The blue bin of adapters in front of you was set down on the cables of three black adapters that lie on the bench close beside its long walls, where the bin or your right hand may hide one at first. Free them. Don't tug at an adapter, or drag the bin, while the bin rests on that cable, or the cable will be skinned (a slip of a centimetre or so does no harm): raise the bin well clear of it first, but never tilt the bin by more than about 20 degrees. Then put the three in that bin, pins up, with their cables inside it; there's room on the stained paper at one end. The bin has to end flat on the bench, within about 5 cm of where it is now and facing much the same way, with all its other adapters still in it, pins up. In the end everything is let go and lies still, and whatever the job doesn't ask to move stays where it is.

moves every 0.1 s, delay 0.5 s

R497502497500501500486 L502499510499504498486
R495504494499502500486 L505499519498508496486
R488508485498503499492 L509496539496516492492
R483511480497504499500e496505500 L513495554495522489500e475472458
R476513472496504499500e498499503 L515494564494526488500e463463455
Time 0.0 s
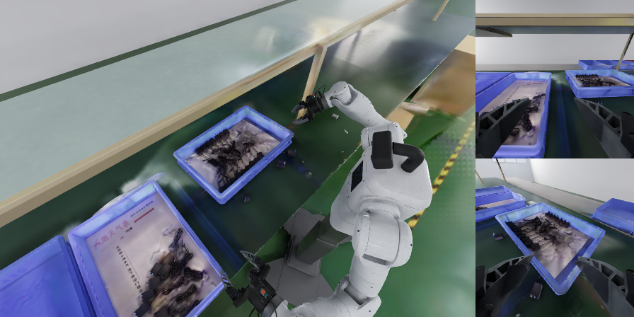C552 R576689467420560501502501600079e686680425 L495685285434525571573501568079e602708260

R474519469495506497500 L516500565492527486500
R473521465495506497500 L514501566492527487500
R473521464496505497500 L513503566493528487500
R473519463496505497500e484506511 L511508559493525488500e439455496
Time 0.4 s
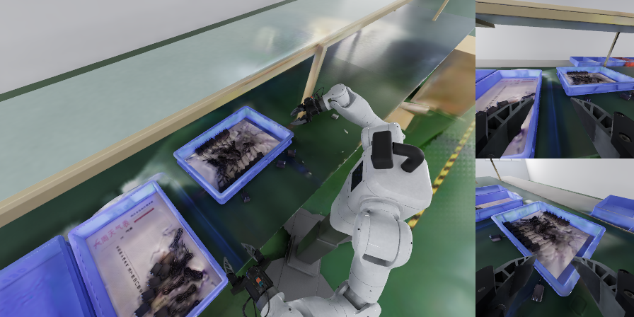C552 R572692463420560505508503600066e685682425 L498682299452533582585496552066e595702253

R473517463495506498500e479510511 L507511551494521490500e445459505
R474516462496507497500 L504518546488519501500
R474516460496507497500 L504519547485519511500
R474513457497508497500e464503522 L504520553483522518500
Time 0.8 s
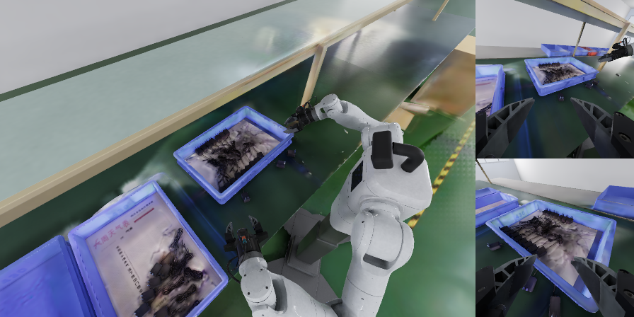C552 R563699454423563509518509598066e683682426 L504682322488545588596483522066e578690243

R476513458498509495500e457498527 L504526558481524520500e450476551
R480514458499508493500 L504531559480525519500e454473557
R479512456498508494500 L501535556480524520500
R479509458498507496500e444523492 L500537555480523519500
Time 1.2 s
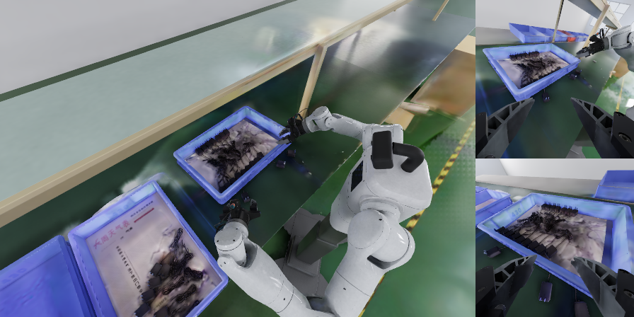C552 R553708439429569515532513594066e672687431 L506689345517560578598481493066e553675249

R481508462498507496500e443479527 L500538554480523518500
R485508471499506496500 L500533547483520516500e487473568
R489505485503505496500 L500529540485517514500e494473560
R491501492503503498500 L495520525489511511500
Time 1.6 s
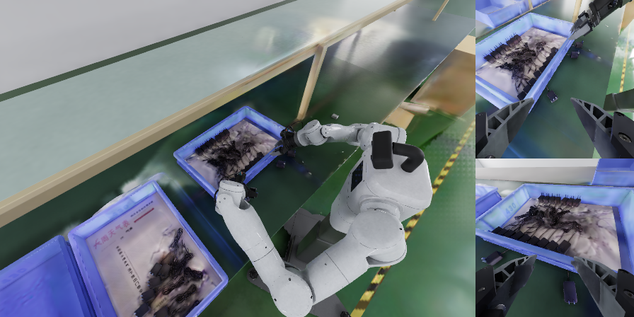C552 R546714424439575524548511587066e654689437 L507702367519584551593502463066e537668270

R492498497 L498513517493507507500
R496499499 L496506506497503503500
Re495492503 L499502503e499493504
Re497493502 Le499493500
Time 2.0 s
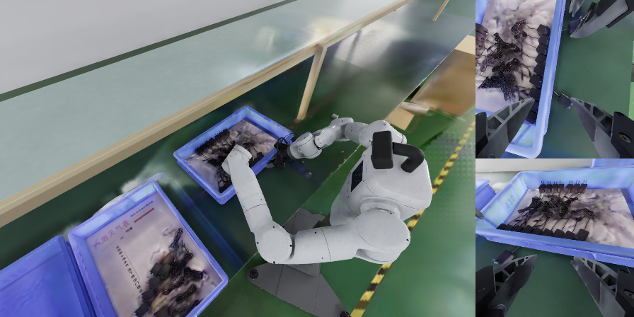C552 R541719409446580526557512581066e634683444 L507716387509596525576509436066e530661295

L498500499
hold
hold
hold
